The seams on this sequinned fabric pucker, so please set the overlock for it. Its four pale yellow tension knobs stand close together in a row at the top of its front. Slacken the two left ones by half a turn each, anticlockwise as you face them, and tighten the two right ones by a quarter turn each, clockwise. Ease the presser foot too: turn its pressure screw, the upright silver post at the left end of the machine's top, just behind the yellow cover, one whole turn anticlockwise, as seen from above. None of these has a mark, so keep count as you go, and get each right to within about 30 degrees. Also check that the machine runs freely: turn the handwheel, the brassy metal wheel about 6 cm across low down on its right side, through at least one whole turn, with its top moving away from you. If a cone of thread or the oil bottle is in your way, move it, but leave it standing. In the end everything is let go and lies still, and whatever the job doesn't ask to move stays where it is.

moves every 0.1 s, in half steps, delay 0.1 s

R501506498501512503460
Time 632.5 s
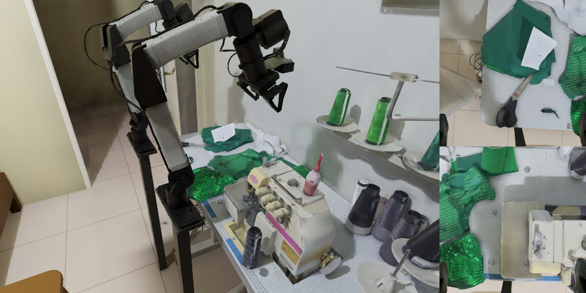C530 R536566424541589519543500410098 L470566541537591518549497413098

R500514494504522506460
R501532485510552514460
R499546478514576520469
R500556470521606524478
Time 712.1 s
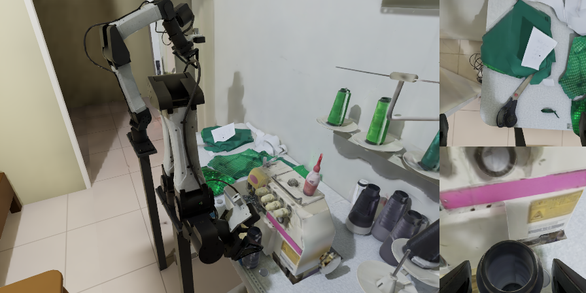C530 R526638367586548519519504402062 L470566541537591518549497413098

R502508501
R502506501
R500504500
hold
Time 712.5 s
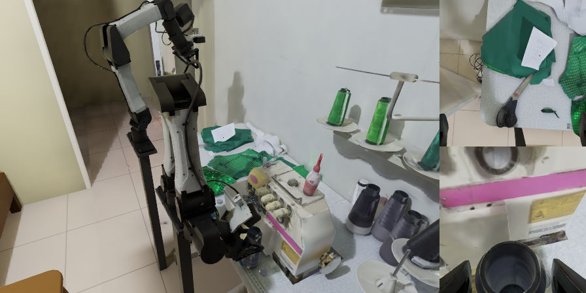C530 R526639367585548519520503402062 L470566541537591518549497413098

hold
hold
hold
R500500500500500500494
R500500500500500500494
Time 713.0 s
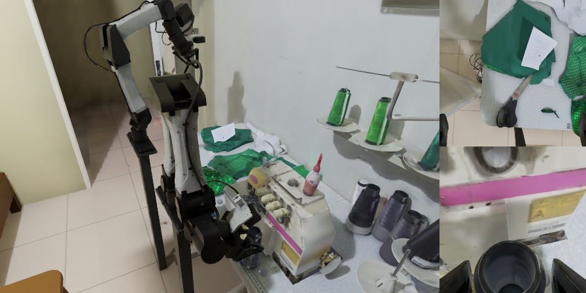C530 R526639367585549519520502402061 L470566541537591518549497413098

R500500500500500500488
R500500500500500500488
R500500500500500500488
R500500500500500500488
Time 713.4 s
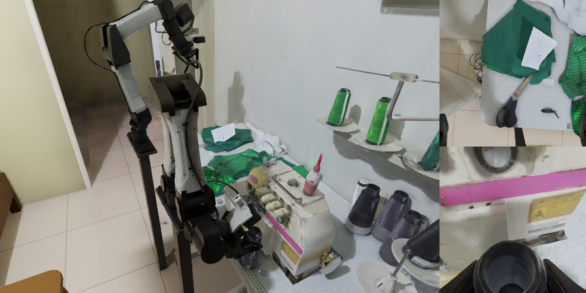C530 R526639367585549519520502402046 L470566541537591518549497413098

R500500500500500500488
R500500500500500500488
R500500500500500500494
R500500500500500500494
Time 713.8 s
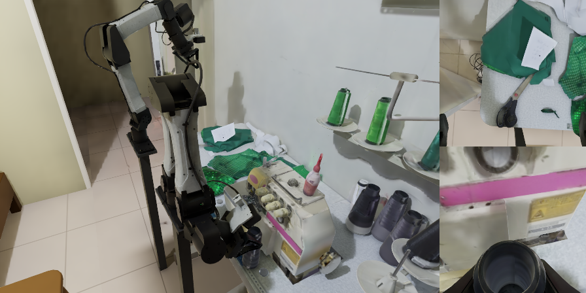C530 R526639367585549519520502402040 L470566541537591518549497413098

R500496500500500500494
R500492500500500500504
R500480500
R503470499
R510460491
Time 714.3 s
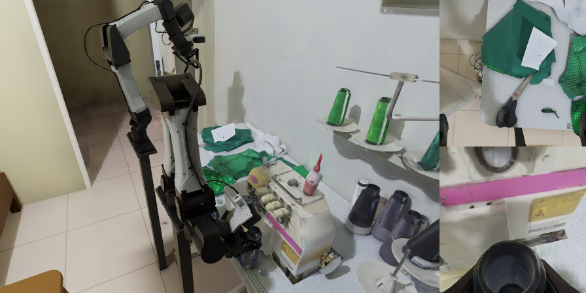C530 R526639367585549519520502402040 L470566541537591518549497413098

R517454481499496497500
R531460460499492496500
R543466445499488496500
R553480434499484496500
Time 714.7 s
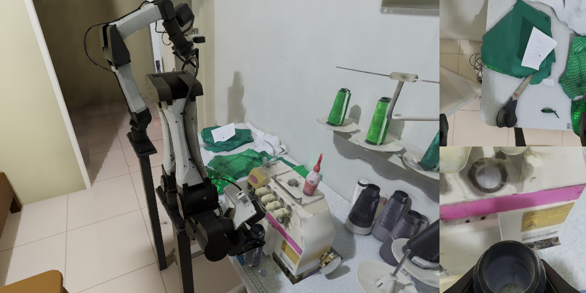C530 R528634364584550520521502402040 L470566541537591518549497413098

R560488432499480496500
R560490430499480496500
R562488431498478493500
R555486439498480493500
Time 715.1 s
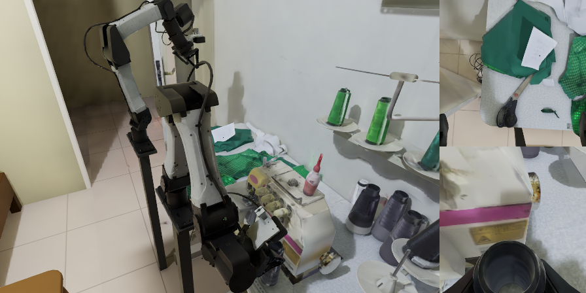C530 R538634350582551526529501404040 L470566541537591518549497413098

R549488449500480494500
R534486470502484494500
R525486483504488495500
R513484498506492496500
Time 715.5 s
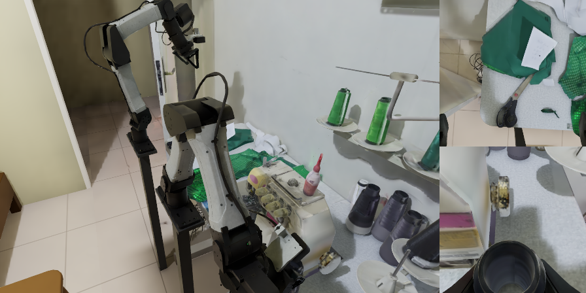C530 R546635340580551531537499407040 L470566541537591518549497413098

R508484503506494494500
R507484505505496493500
R506484502503496492500
R508482501503496492500
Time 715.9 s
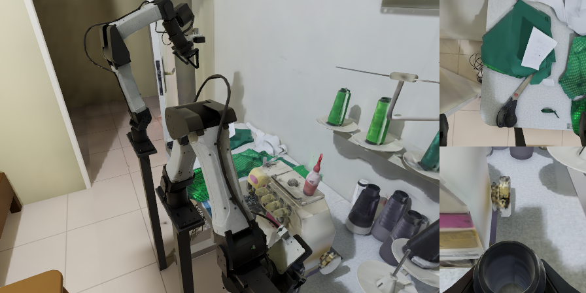C530 R546635341579551533538500408040 L470566541537591518549497413098

R508482501503496492500
R508482501503498492500
R506488502502498494500
R503492503
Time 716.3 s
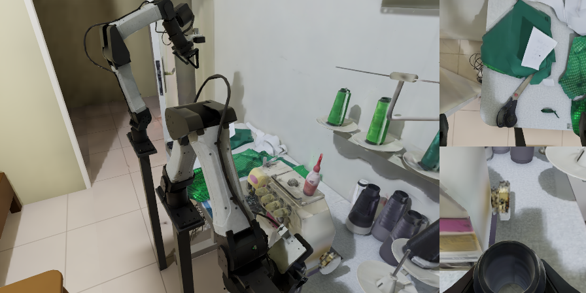C530 R547634340580549534540500408040 L470566541537591518549497413098

R502496501
hold
hold
hold
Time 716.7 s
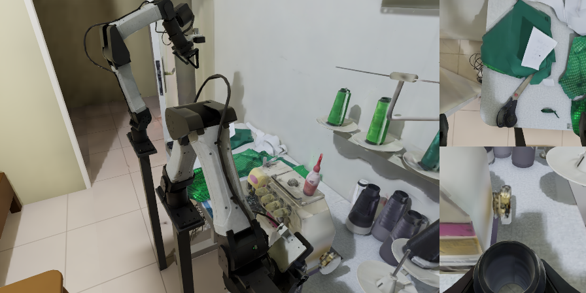C530 R547633341580548535540500408040 L470566541537591518549497413098

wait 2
R500504500
R500506500
R500514500
R501520498
R501528498502500501500
R500532500
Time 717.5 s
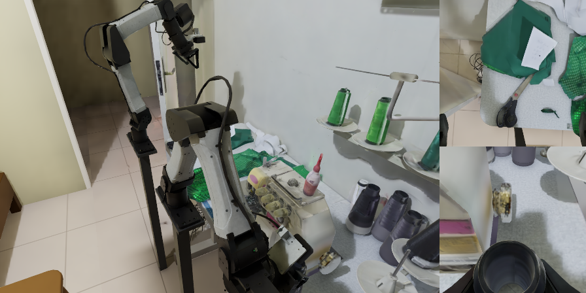C530 R547635341580548536540501408040 L470566541537591518549497413098

R501530498
R501524496498500499500
R501516496
R501514498
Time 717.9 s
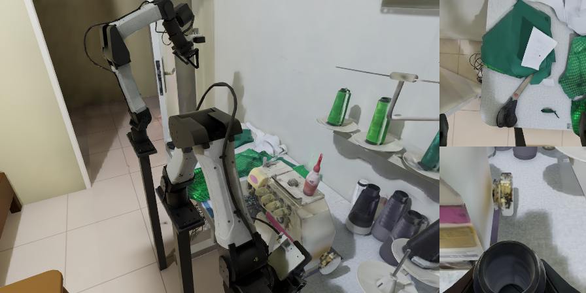C530 R547639341580548537540503408040 L470566541537591518549497413098

R499514497
R499514497
R499514497
R499514497
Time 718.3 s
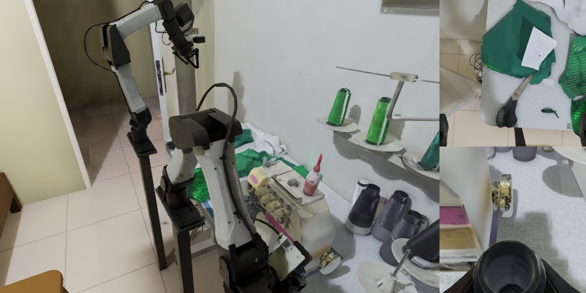C530 R547639341580547537540503408040 L470566541537591518549497413098

R496514499
R497514497
R496514499
R496514499
R496514499
R496514501
R496514501
R496514501
R496514501
R494512500499502504528
